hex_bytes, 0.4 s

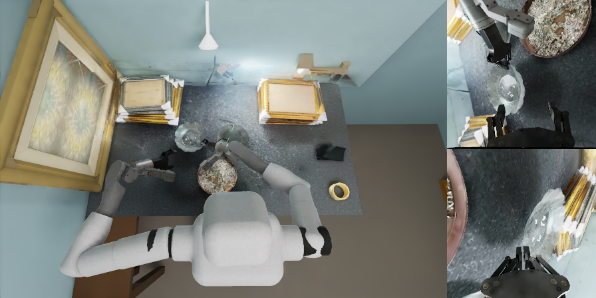R -122 1188 411, -67 65 37, -56 -76 32, 3. L -249 1062 289, 55 74 39, -24 58 -78, 72. Camera 1259, 0 95 31, 100 1 0

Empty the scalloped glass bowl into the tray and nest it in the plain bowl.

80D7F07F180680C7FCFFF800800800800800800000
